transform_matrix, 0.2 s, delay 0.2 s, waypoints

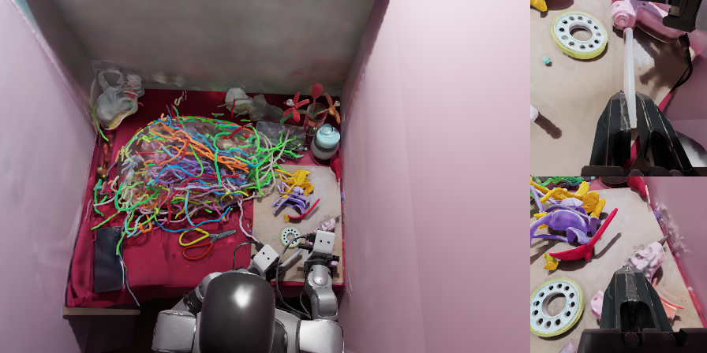R 267 -175 37, 85 -8 -52, -11 -99 -2, 0. L 169 -74 27, 36 -70 -62, -69 -65 33, 9. Camera 42 -20 1108, 34 1 -94, 5 -100 1
right matrix: 0.513 -0.106 0.852 0.267 -0.073 -0.994 -0.079 -0.175 0.855 -0.022 -0.518 0.037; gripper: 0.000
left matrix: 0.632 -0.685 0.362 0.169 -0.304 -0.649 -0.698 -0.074 0.713 0.331 -0.619 0.027; gripper: 0.009

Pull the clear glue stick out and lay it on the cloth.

right matrix: 0.560 -0.105 0.822 0.258 -0.056 -0.994 -0.089 -0.177 0.826 0.004 -0.563 0.023
left matrix: 0.427 -0.817 0.388 0.140 -0.384 -0.552 -0.740 -0.001 0.819 0.167 -0.549 0.042; gripper: 0.000
